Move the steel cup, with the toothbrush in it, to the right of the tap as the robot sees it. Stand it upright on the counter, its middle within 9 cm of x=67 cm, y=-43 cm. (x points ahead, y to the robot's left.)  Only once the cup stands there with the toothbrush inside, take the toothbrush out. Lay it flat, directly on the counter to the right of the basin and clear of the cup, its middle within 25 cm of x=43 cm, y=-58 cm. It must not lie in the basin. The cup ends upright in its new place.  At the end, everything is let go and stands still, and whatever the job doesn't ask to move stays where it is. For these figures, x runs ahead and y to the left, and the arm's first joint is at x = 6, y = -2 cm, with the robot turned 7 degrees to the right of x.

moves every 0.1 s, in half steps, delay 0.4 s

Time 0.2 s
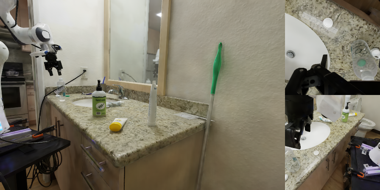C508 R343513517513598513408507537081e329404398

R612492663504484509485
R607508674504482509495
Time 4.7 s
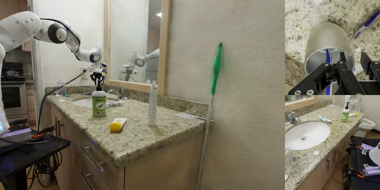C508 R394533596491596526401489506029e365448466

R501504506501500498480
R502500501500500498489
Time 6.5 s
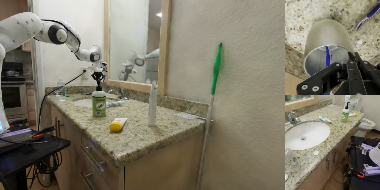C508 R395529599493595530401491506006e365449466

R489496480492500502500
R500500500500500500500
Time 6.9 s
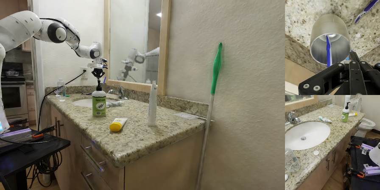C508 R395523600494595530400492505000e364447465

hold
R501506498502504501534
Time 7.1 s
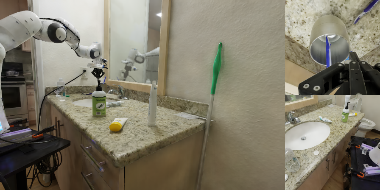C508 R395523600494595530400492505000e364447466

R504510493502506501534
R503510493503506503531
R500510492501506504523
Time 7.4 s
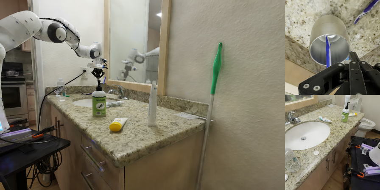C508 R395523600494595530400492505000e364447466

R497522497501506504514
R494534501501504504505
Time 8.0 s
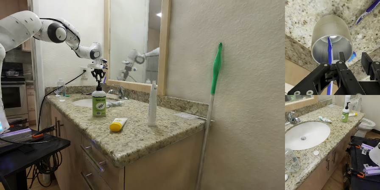C508 R396524600495595531400493506035e365447466

R495520514
R499508513
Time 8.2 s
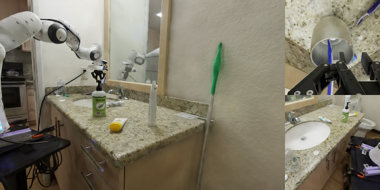C508 R396527600494595530400492506034e365448466

R498502511502504501491
R500500508502504501491
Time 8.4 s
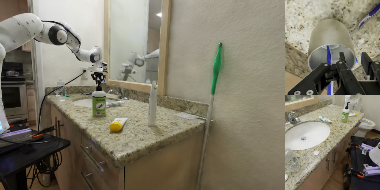C508 R395532600494595530401492506034e365450467

R497502507502504501488
R497504507502504501495
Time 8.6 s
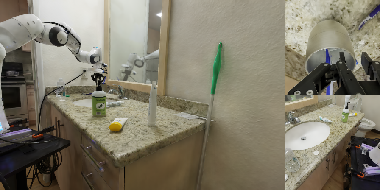C508 R395533601494595530401492506034e365451467

R497504507500504502476
R499504504500502502481
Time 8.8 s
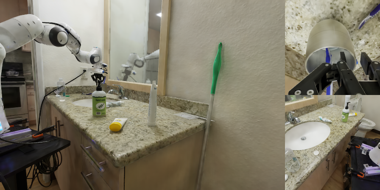C508 R395533601494595530401492506028e365452468

R499502502500502500483
R500500502500500500493
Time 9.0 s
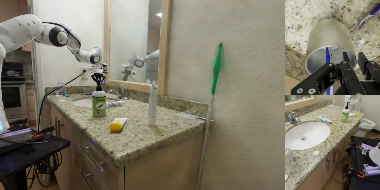C508 R395533601494595531401492506022e365452468

R500500500500500500494
R500500500500500500494
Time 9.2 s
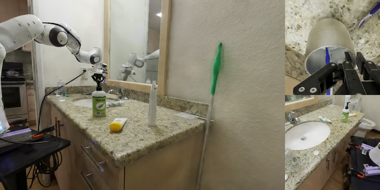C508 R395534602494595531401491507012e365452468

R500484500500500500494
R500468500
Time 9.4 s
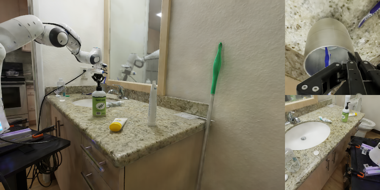C508 R395534602494595531401491508006e365452468

R500450500
R499436496
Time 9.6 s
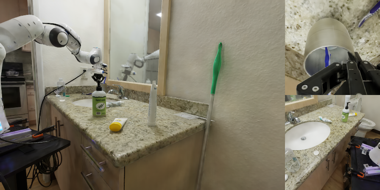C508 R395534602494595531401491508006e365452468

R496434493
R495438489
R494452485
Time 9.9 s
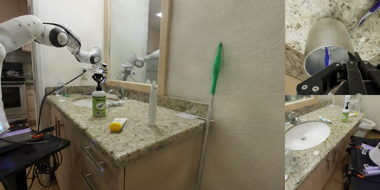C508 R395533603494595532401491508006e365452468

R494466485
R494478483
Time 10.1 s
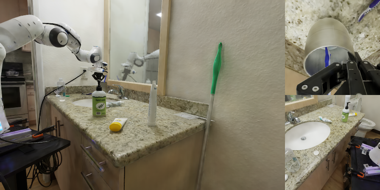C508 R395529604494594533401491508006e365452468

R494482483
R494482483
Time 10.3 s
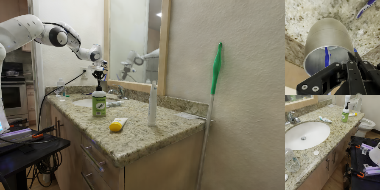C508 R396526604495594533401491508006e365452468

R494482483
R494482485
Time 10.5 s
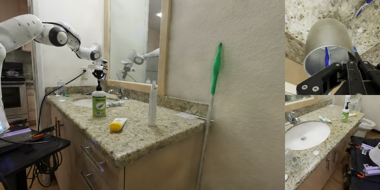C508 R396525604495594533401491508006e364451468

R495486489
R498494490
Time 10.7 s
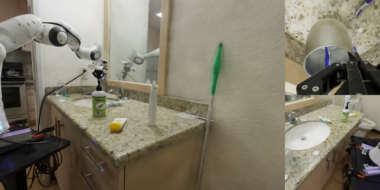C508 R396525604494594533401491508006e364451468

R498502492
R499506494
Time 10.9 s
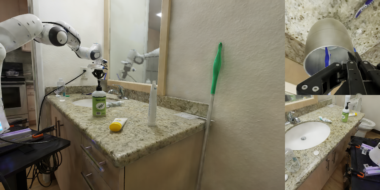C508 R395524603494595532401491508006e364451468

R499506496
hold
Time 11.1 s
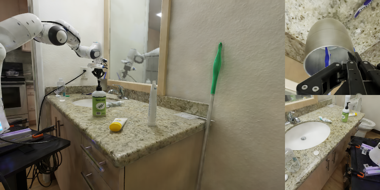C508 R395522603494595532401491508006e364450467

hold
R501498504
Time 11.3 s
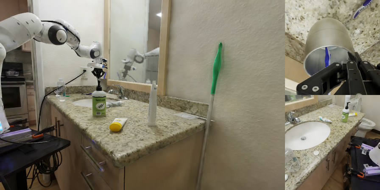C508 R395522602494595531401491508006e364449467

R501498504
R499498504
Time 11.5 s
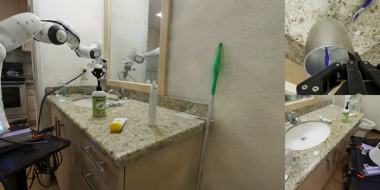C508 R395523602494595530401491508006e364449467

R499500504
R501500504
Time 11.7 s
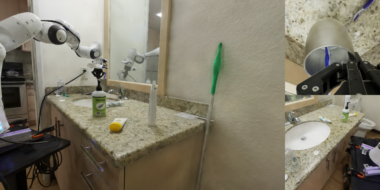C508 R395523602494595530401491508006e364449467

hold
hold
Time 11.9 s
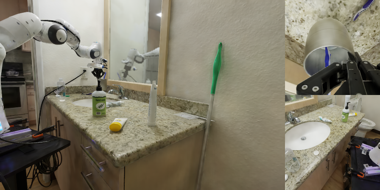C508 R395523602494595531401491508006e364449467

hold
hold
R501500479
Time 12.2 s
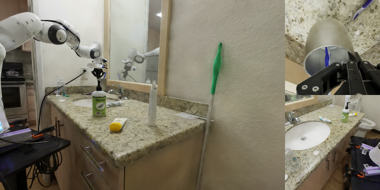C508 R395522602494595531401491508006e364449467

R503498458
R504496413
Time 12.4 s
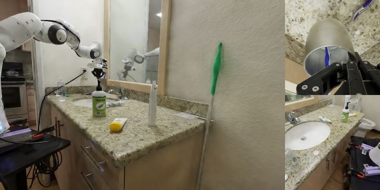C508 R395522602494595531401491508006e364449467

R504490376
R502486335498496500494
R501482305496494501494
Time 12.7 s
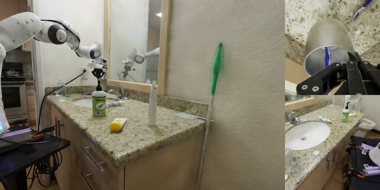C508 R395523602494595532401491508006e365448466

R499482287496492501494
R499482278498494499494
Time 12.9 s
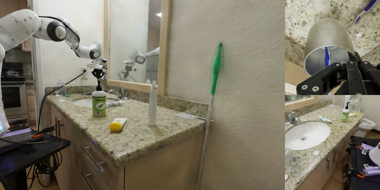C508 R396523598494594532401491509006e365443463

R508484282500494498494
R517486286499494496494
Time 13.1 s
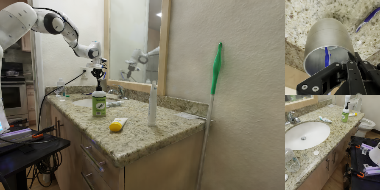C508 R397522589494594533401491509006e365435456

R541486299499494496494
R561484313501494498494
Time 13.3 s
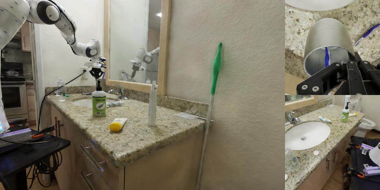C508 R398521575493595532401490508006e364426447

R589484337501494498494
R611484359503494497494
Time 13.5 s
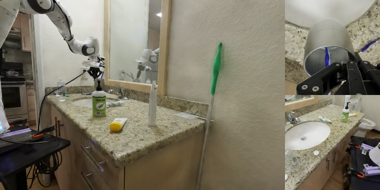C508 R399521561492595531401490507006e361418438

R632486389503494497494
R644488413502494501494
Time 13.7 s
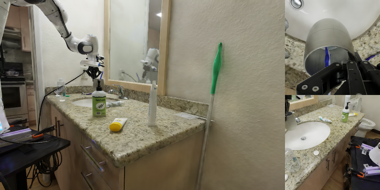C508 R403521546492595530401490506006e358412429

R657490441503492503494
R666492463503492503494
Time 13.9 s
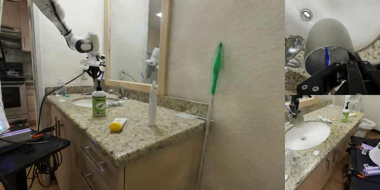C508 R410521533493595530401491506006e355409423

R675496483503492505494
R682502494503492505494
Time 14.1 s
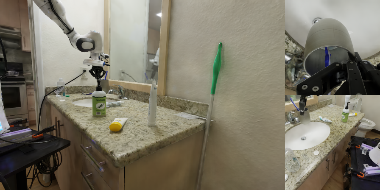C508 R420521523495595530400492506006e356409420

R677508499503490505494
R671512501501490504494
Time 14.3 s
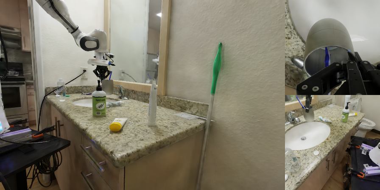C508 R431520516495595530400493506006e358409419

R651520504500490502494
R635528505499490502494
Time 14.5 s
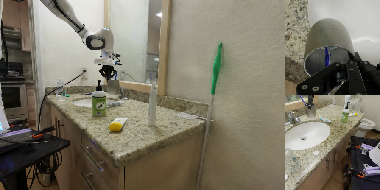C508 R443519512495595531400493505006e363411420

R597544512499492502494
R567558515499492502494
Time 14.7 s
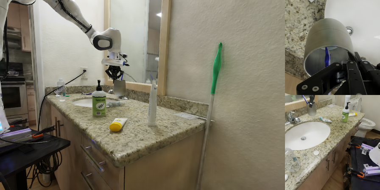C508 R454520510494595531400492505006e370414421

R541558517500492502494
R528552516500492500494
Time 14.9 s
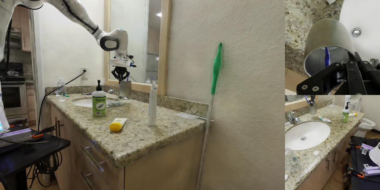C508 R464521509494595531400492504006e376418423

R526538514500494498494
R526530514
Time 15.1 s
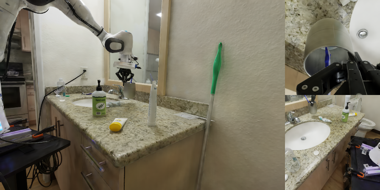C508 R470524508493595531400491504006e381422424

R524518515
R524510515501494498494
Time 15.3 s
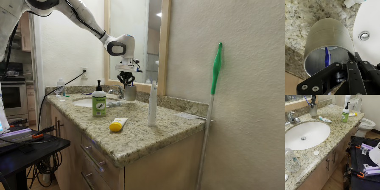C508 R472529508491595531401490503006e384424425

R522504515501494498494
R522504515
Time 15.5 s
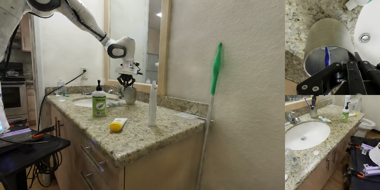C508 R472532508491595531401489503006e385425426

R522504515
R522504515
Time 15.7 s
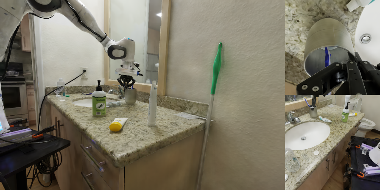C508 R472533508491595531401489503006e386426426

R520504514
R515504511
R507502504500498500530
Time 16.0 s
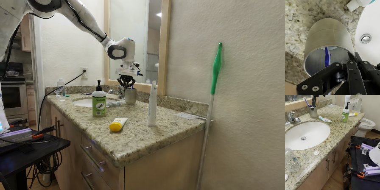C508 R472534508491595531401490503006e386426426

R500502500498500500530
R497502497498500500529
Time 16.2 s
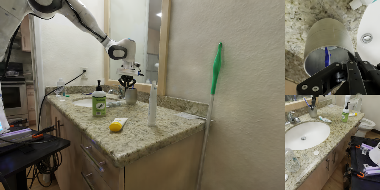C508 R473534509491595531400490502006e386427427

R495500495498500500520
R495498495498500500511
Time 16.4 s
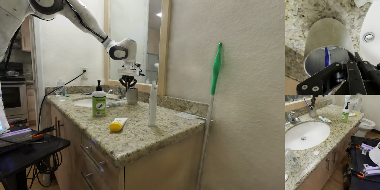C508 R475534510492595532400491501007e387428427

R497498495
R497496495
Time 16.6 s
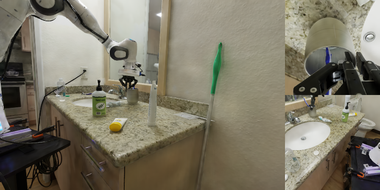C508 R475534511492594532400491501021e388428428

R497496497
R497496497
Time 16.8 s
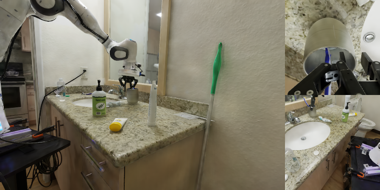C508 R475534511492595531400491500035e388429428

R497496497
R497496497
